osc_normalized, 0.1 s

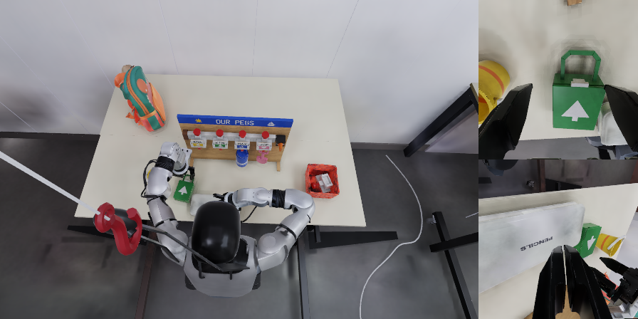R 191 47 91, 3 63 -78, -1 78 63, 0. L 321 198 61, 0 4 -100, -18 -98 -4, 70. Camera -107 -45 1069, 46 1 -89, 4 -100 1

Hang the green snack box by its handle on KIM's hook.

[0.000, 0.000, 0.000, 0.000, 0.000, 0.000, 1.00, -0.005, -0.022, -0.005, -0.016, 0.013, -0.003, -0.73]
